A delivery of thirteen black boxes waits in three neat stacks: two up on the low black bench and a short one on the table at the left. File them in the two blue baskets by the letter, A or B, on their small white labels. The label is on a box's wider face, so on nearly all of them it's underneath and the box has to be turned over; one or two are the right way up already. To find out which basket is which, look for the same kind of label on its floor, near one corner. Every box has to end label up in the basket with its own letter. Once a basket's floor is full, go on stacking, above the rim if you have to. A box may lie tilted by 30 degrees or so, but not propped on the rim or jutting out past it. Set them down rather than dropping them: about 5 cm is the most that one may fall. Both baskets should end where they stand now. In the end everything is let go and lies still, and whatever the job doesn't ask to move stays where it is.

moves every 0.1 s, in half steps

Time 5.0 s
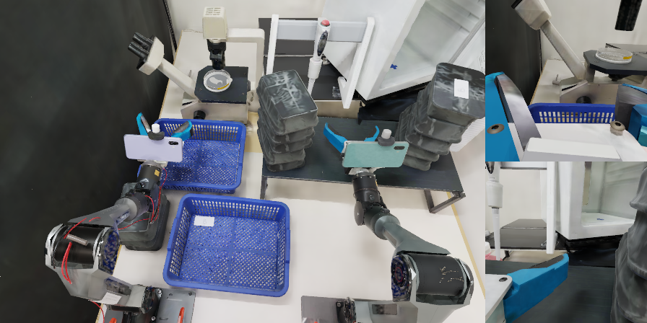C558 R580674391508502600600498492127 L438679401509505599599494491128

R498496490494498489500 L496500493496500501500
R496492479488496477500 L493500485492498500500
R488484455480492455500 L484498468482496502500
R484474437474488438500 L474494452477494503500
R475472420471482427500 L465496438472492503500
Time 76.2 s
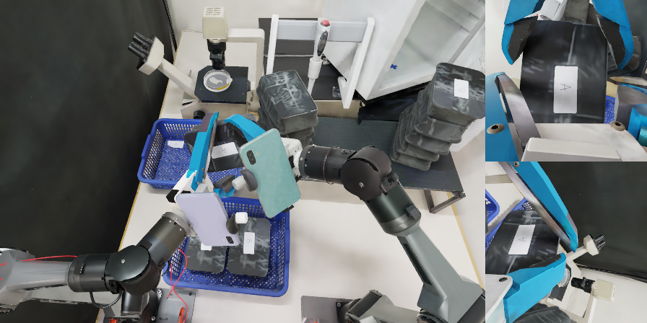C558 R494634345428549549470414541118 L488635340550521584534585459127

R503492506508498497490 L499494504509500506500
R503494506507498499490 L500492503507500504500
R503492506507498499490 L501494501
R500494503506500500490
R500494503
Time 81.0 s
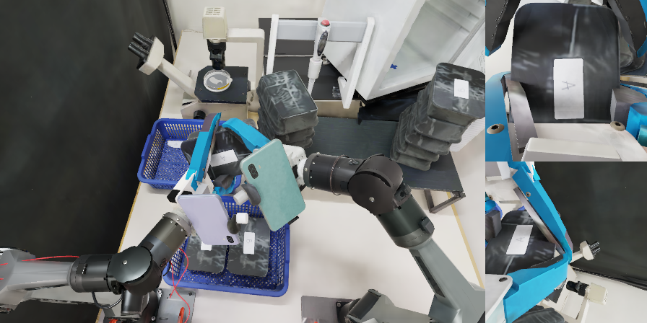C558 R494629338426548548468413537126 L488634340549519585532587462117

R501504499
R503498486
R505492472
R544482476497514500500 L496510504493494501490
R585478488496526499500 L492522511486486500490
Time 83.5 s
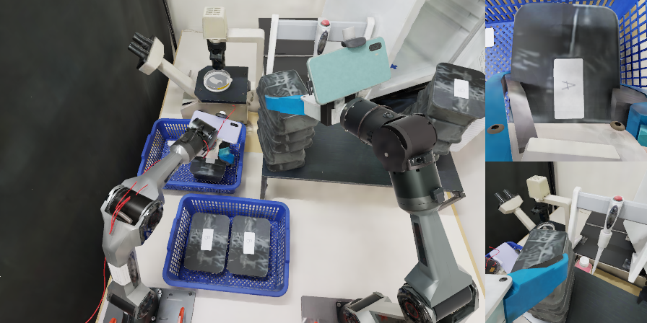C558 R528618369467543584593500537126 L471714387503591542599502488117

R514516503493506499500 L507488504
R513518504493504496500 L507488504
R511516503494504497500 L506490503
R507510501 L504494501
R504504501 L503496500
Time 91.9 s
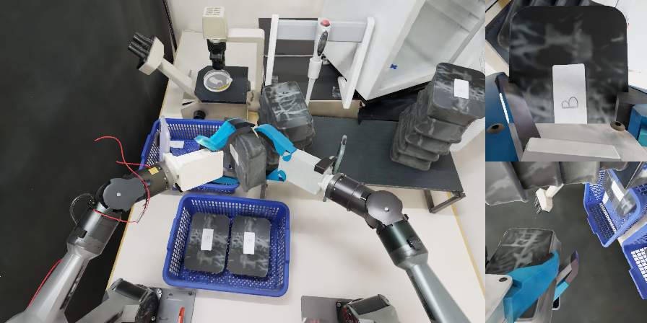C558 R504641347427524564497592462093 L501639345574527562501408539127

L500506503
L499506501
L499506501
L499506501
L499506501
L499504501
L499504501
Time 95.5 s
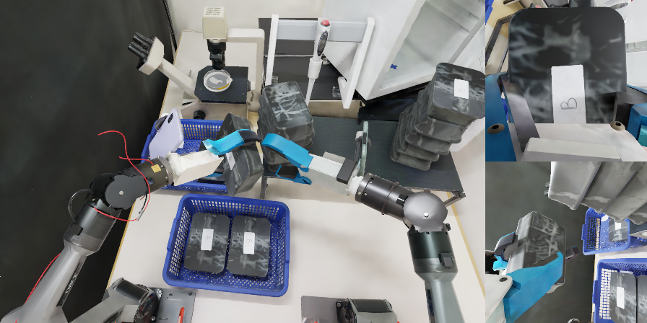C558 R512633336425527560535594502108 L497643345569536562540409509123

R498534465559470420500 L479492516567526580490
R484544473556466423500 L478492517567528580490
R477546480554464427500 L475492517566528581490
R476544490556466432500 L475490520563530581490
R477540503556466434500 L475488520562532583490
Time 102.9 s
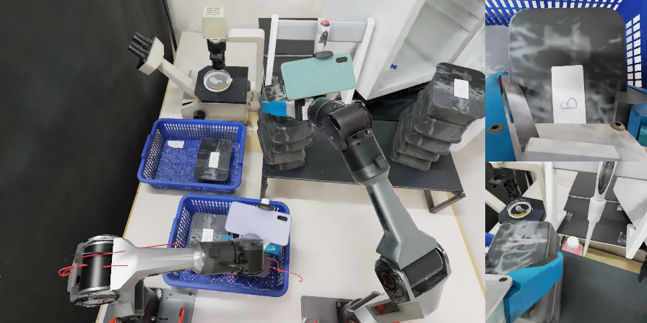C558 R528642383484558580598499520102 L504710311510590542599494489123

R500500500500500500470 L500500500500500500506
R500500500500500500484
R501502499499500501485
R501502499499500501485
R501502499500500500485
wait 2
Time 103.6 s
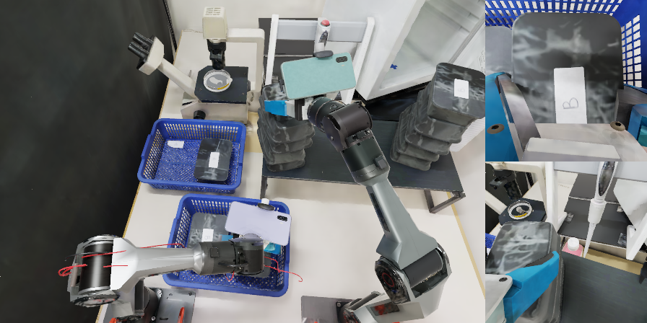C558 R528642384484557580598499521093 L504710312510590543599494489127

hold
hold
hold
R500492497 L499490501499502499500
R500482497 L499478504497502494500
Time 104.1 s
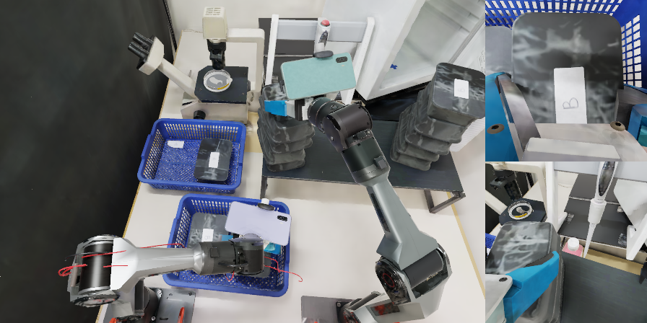C558 R528642383484557580598499521093 L504710312510590542599494489127

R487452476499498518490 L476448516487498485500
R473424456500498537490 L456422527479494473500
R450418437496496564490 L434418530473482465500
R440418427491498584490 L421428526471474461500
R436430426483502592490 L424436518474468455500
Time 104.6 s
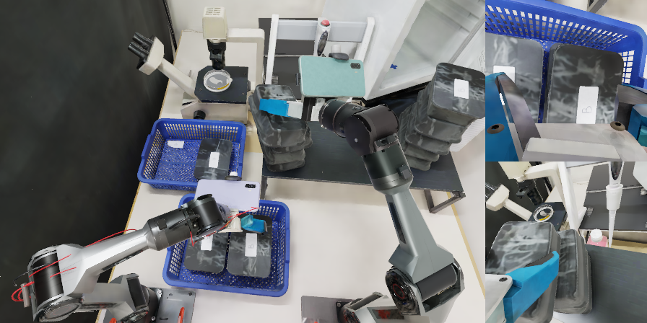C558 R521635373465556575593531520093 L492696318524592531596473505127

R433440429477502595490 L434436513477466452500
R437460430468502592490 L455422517490464445500
R443474430463502589490 L469410526499462441500
R450486434461504585490 L486390540508458438500
R457496438460504581490 L499374552512456436500
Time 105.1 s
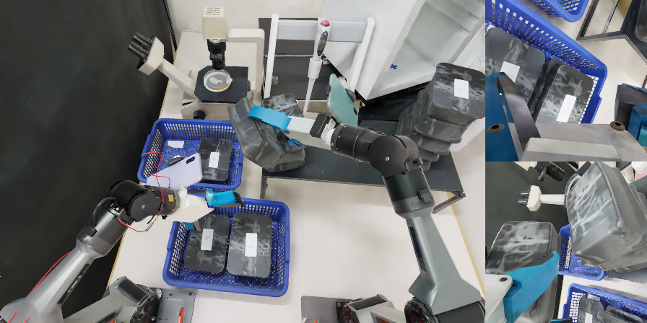C558 R509636357437547562560580501093 L482680324548579538573440533127

R466498449460508581490 L501366557514454435500
R471498458460512578490 L495366557514454435500
R478498468461514577490 L498362554513458432500
R486498472463514572490 L503360551513466429500
R491490480472512560490 L527362546512482431500
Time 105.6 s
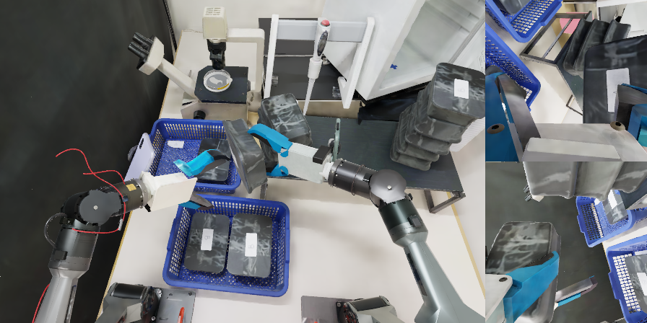C558 R503644347422530555514594468093 L481655336562550560527414544127

R494484486479508547490 L550362543515496433500
R500474497492506528490 L555400532512502453500
R501470501500504517490 L547438526510502470500
R503468503504504510490 L527472518504500484500
R503470503504502507490 L514486511500500492500
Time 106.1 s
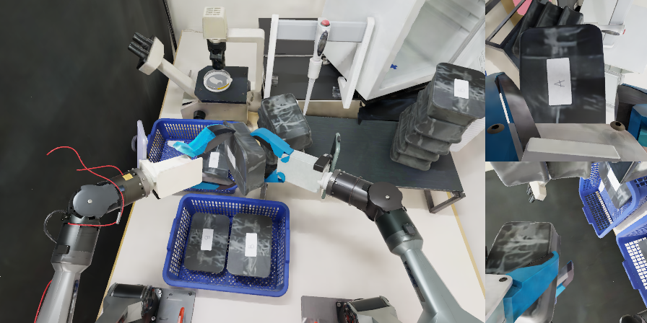C558 R502644346420524555500592461093 L490639341572529563505407537127

R503472503503502506490 L506492506
R503472500503500506490 L504492504
R501474501503502506490 L504490501
R501476501 L504490501
R500484500 L504492501
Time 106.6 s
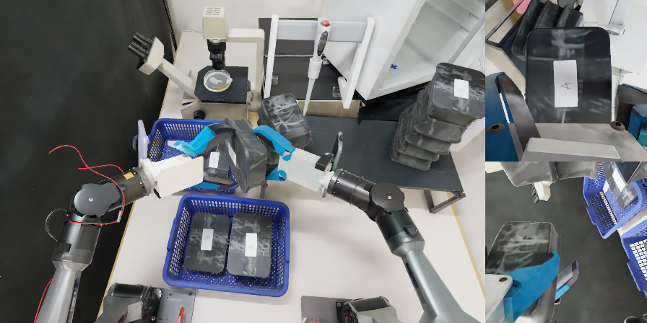C558 R502642346420521556498593462093 L490639341572529563504407538127

R499492499 L501494501
L501494501
L500496503
hold
hold
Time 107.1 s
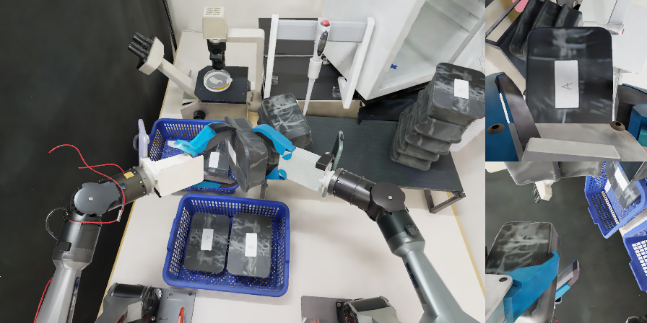C558 R502641346420521557497593462093 L490639342573528563503407538127

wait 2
L510498504
L520498508
L533500512
L537504517501500501500
L534506517
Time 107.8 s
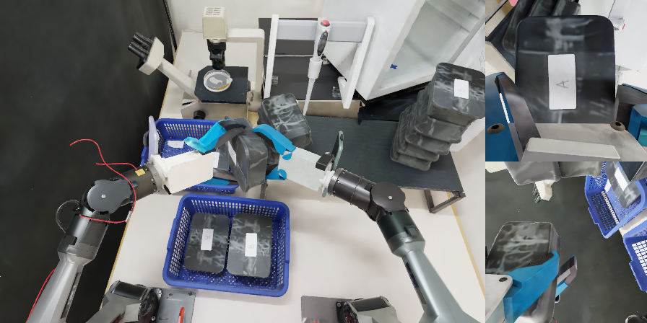C558 R502641346420521557497593462093 L496638343573527562503407537127

L528506514
L517504508
L506504506
hold
hold
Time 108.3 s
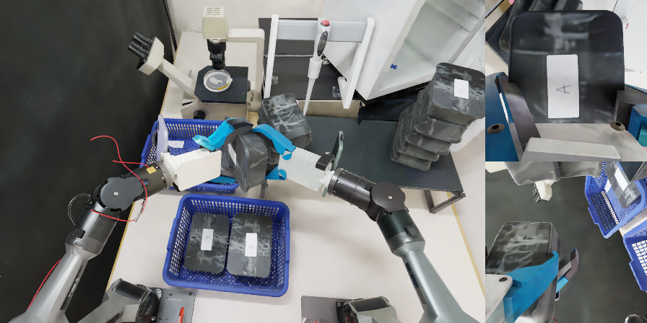C558 R502641346420521557497593462093 L500639345573528562503407537127

L499502501501500501475
L499502501501500501475
L499502499501500501481
L499502499500500500481
L500502500500500500481
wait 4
R500500500500500500517
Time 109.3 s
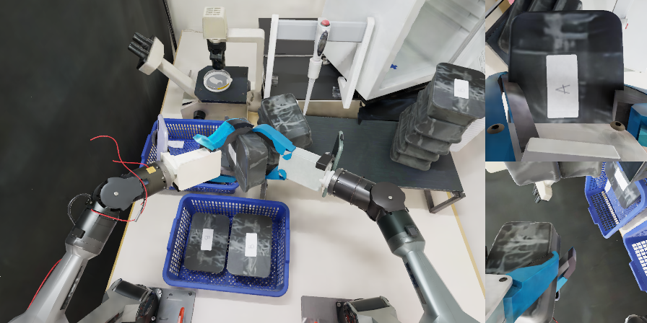C558 R502641346420521557497593462095 L500639345573528562503407537122

R500500500500500500517
R500500500500500500511
L500496500
L500494500
L500494500
R514504503 L500494500
R527506504500498497500 L500496500
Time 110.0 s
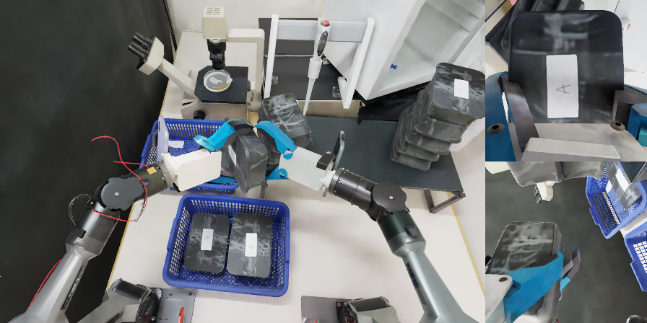C558 R504640347421520557496593462108 L500640345573528562504407538122

R541498481521492479500 L493496499509502511490
R546488456541486461500 L486498497517504520490
R530486435562480440500 L482502499537514545490
R513486426570476429500 L482508499553520566490
R501498431571474422500 L482508504564526583490
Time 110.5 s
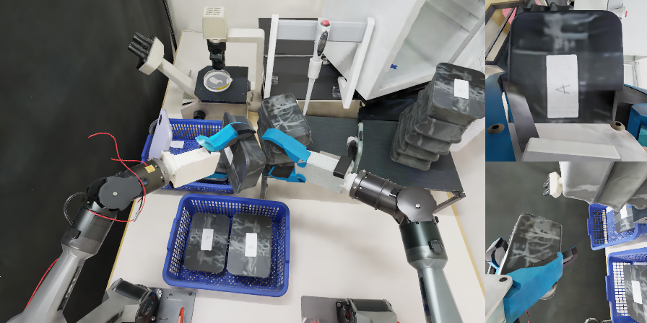C558 R510635338422524557527596496108 L497640345570532564529406516122

R499508441571474419500 L480512512567528588490
R492524453566472419500 L478514514567530591490
R490532465563470419500 L476514516567530594490
R487538479561468423500 L473514516565532594490
R484536490561466426500 L470514519565532594490
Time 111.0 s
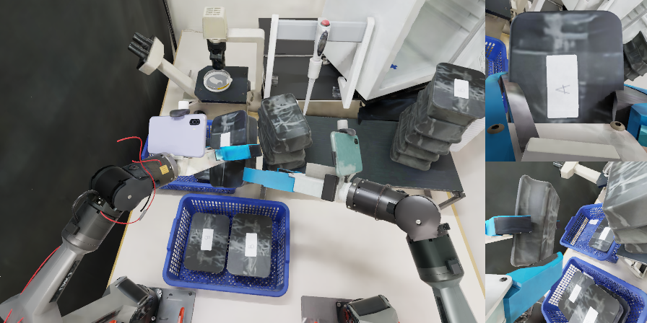C558 R507638327425539554563565542108 L494641347563542565573439470122

R484534496563464427500 L471512522562534597490
R484532499564462429500 L469508523563534598490
R487532502563462430500 L469504526560532598490
R490530504564460431500 L466500529559532600490
R494526509552468444500 L469498526547524583490
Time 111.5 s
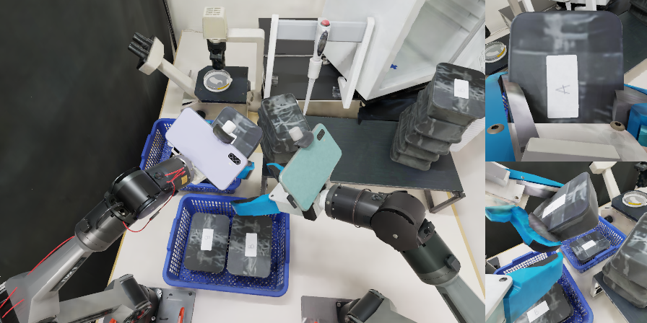C558 R502642323430550550562508578108 L491643350550552569577510437122

R497518511541476456500 L472496523539518566490
R500516511524488473500 L479494516523508539490
R504516513514494483500 L485494513514504522490
R504514513507498490500 L487496510507500513490
R504512513506500491500 L489496509506500508490
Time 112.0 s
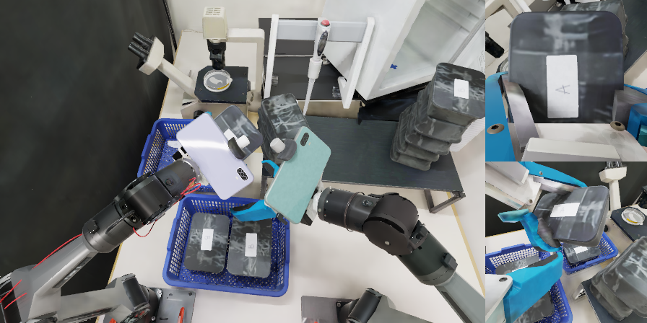C558 R501643322432552551552485584108 L489643351543553573565538434122

R504512513503500491500 L489496509506500508490
R504512513503500491500 L489496509506500508490
R504512510503500494500 L490496507504500507490
R503506506 L493498504
R503504503
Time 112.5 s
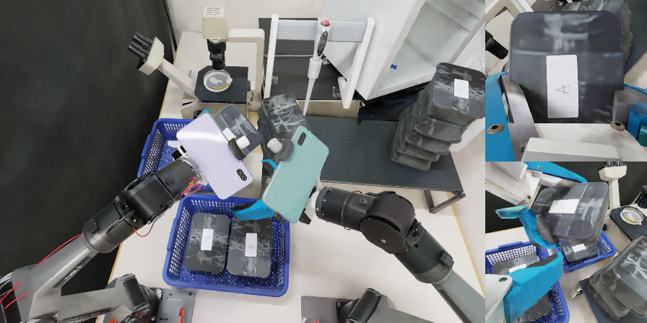C558 R502644323433554552552483584108 L487643352541553574564541435122

R501504501
hold
hold
hold
hold
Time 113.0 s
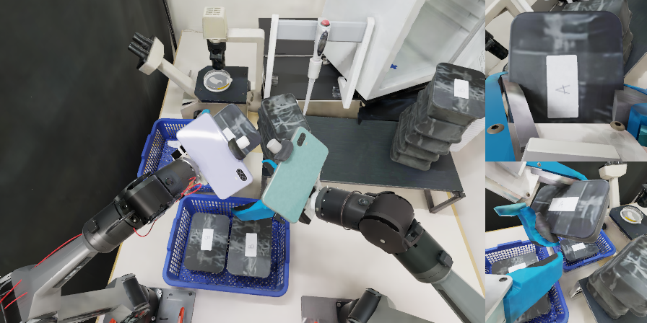C558 R502645324434554552552483584108 L487643352541553574563542435122

hold
R500496500
R499496501
R507496515499508501500 L490518510493492499490
R517496531496516501500 L479534521487486499490
R536498566492534503500 L455570546472472497490
R552500596487548504500 L440596561459462493490
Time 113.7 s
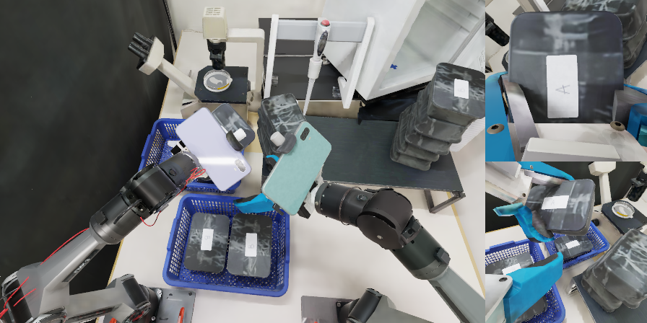C558 R505645330439555557560484579108 L482649358533559573570537439122

R565502617485558507500 L429616570452458489490
R573502625486564509500 L426624570452456486490
R580498626487564510500 L424626569456458485490
R585494628492564511500 L421626569457458483490
R585490622494562511500 L421624569460460478490
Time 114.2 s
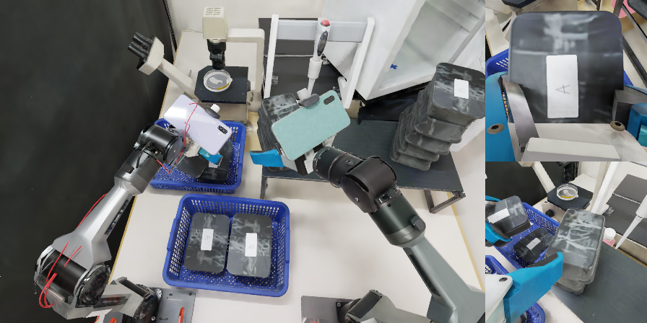C558 R519645355465557574588493547108 L464676373516580558589514457122

R582490617496560513500 L424620571463460475490
R566494590497548511500 L424616574466460469490
R552498565496536510500 L424614577470460468490
R531500534496522507500 L431610567477466469490
R519498515497512506500 L438606557484470470490
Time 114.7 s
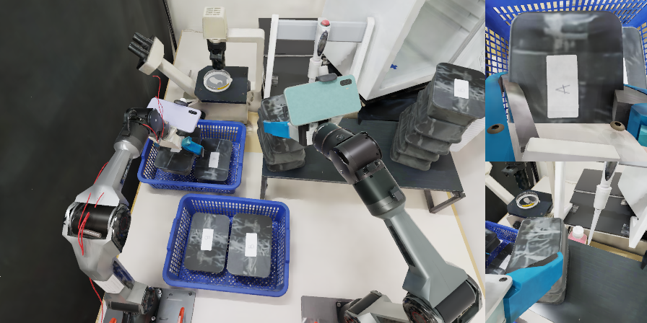C558 R528645370481557580597499523108 L445702387516589542598491483122

R513498504497506503500 L465574536493480479490
R510498501 L486544520497488486490
R508498500 L503516506500494492490
R508500500 L510506498500498494490
R506500500 L510504496500498494490
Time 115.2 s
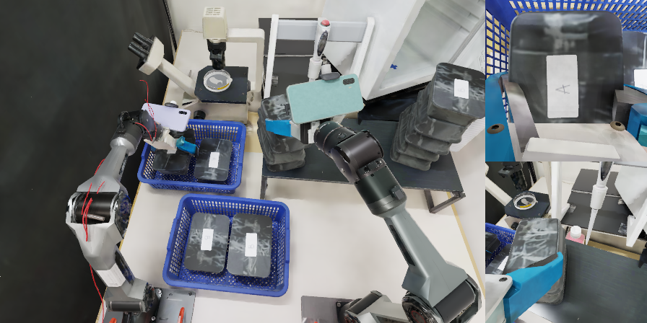C558 R530644371482557581598499522108 L441709392518589542598485489122

L511504494499498493490
L511502494499498493490
L508502494497496494490
L506502494
L503502494
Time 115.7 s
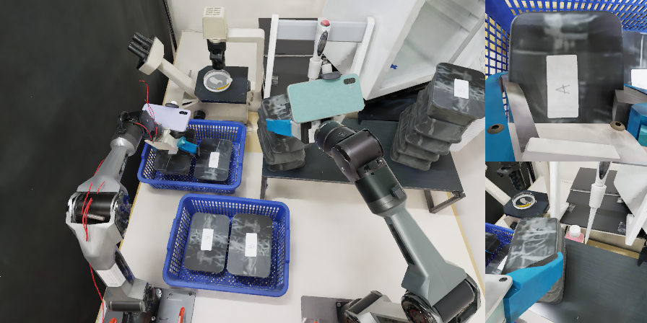C558 R530645371483557580598499521108 L442709391520589542598484488122

L501502496
hold
hold
hold
R500510517500498500500 L499510499
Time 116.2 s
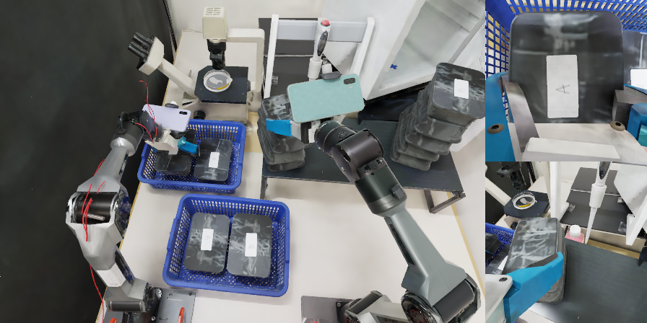C558 R530645371483557580598500521108 L442710391520589541598483490121

R499520533500496500500 L497522500
R496528547501492499500 L496532501
R491530555503490497500 L494538506
R488532552503490497500 L494532509
R488534547501492499500 L494526509
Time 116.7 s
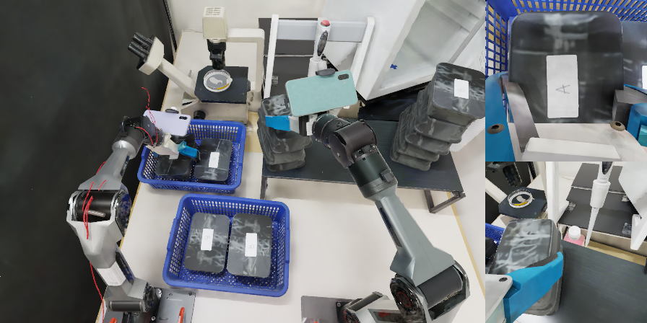C558 R530651380481559578597500524108 L442716390520589540598482491121

R489528537 L496514507
R492522528 L497506509
R495512517 L499502507
R496506510 L499502507
R497502506 L499502507
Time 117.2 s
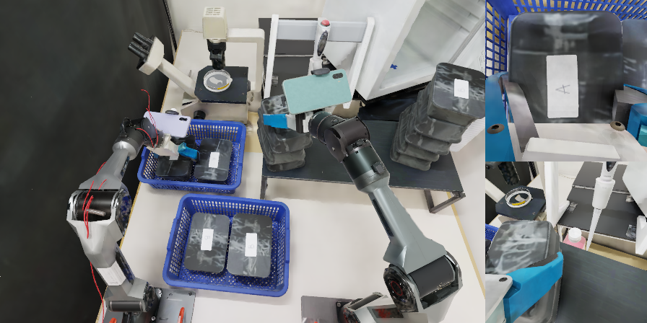C558 R529655384480559578597500525108 L442717390520589540598482491121

R497502503 L499502507
R497502503 L499502504
hold
hold
hold
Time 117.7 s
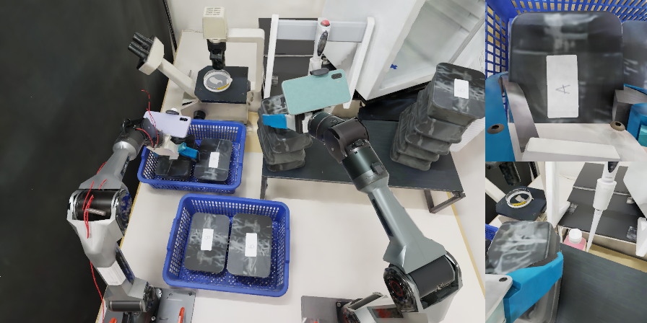C558 R529655384479558579597500526108 L441717391520589541598483490121

hold
hold
R500498500500500500470 L500500500500500500514
R500498500500500500470 L500500500500500500507
R501500499500500500483 L500500500500500500505
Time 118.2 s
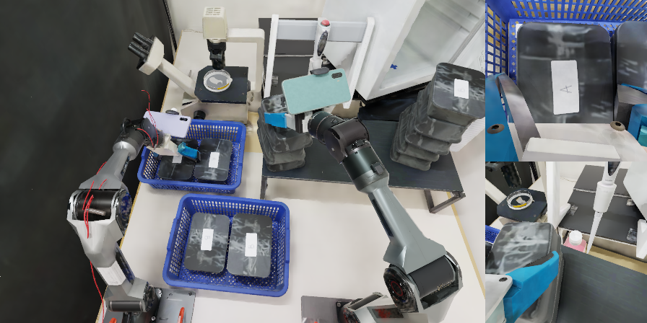C558 R528654385479557579597500526093 L441717391520589541598483490126

R503506497499500499486
R501504499499500499486
R501504499499500499486
R501504499
R500504497
R500504497
R500504497
R500504497
R500504497
R500504497
R500504497
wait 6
R501496499 L501488499
R501488499 L503476497
R498460484496502507490 L514424489507502501500
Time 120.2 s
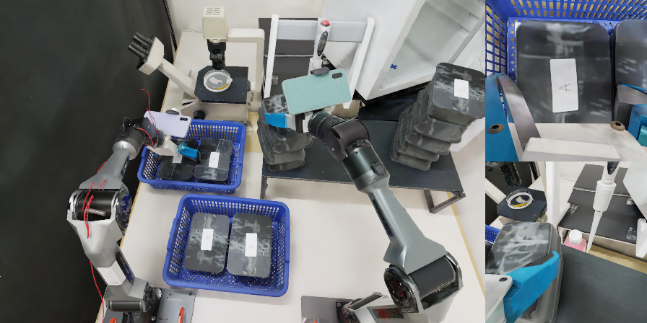C558 R529654384479558578597500526093 L442716390520589540598482490127

R494434472496502516490 L525374483516502501500
R474426455492502540490 L536338469524500501500
R456420445492504562490 L545328457528498500500
R450418443491508578490 L545336440530498495500
R446420444490510585490 L542346426528496494500
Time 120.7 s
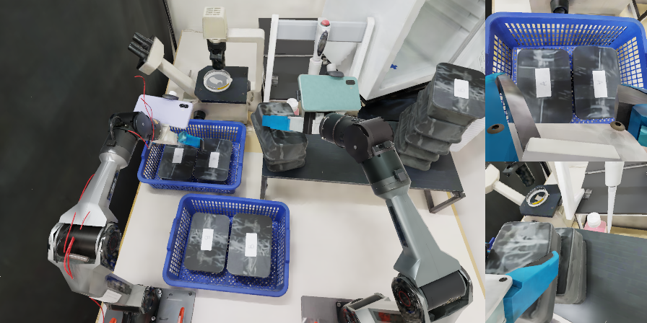C558 R523648371464561570593531521093 L449684383521581555598484486127

R447428448485512586490 L539360412528496488500
R447432457482514586490 L536368403527494484500
R452436461478516585490 L541384392519490469500
R454442464475518585490 L548396385512486453500
R457450464473518582490 L566430407492480431500
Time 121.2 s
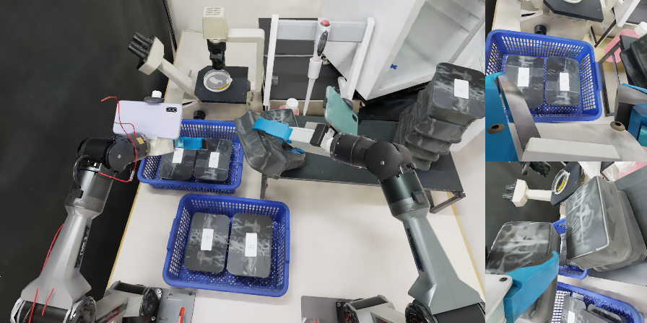C558 R512646358439551561565576501093 L458659363531566569594468489127

R461454465470518582490 L583456433477478415500
R466456469467516580490 L587464454467476403500
R470454471467516580490 L586458461465474399500
R476454476467516577490 L586442444466474397500
R483456480468516570490 L587430426466474400500
